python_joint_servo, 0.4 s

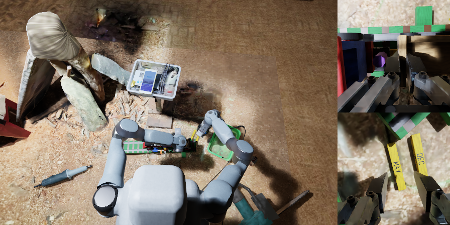R joints -9 55 -55 52 -27 34 -55, 491 -265 70, -8 14 -99, 58 81 7, 36. L joints 171 87 -89 -80 -152 -8 -57, 404 -80 122, 24 1 -97, 3 -100 0, 8. Camera 25 -30 1568, 40 1 -92, 3 -100 0
right.servo_j([-0.151, 0.967, -0.954, 0.904, -0.472, 0.602, -0.951])
right.gripper.move(0.036)
left.servo_j([2.992, 1.526, -1.545, -1.400, -2.646, -0.145, -0.996])
left.gripper.move(0.008)

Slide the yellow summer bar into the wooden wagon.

right.servo_j([-0.142, 0.985, -0.998, 0.933, -0.590, 0.586, -0.915])
left.gripper.move(0.000)
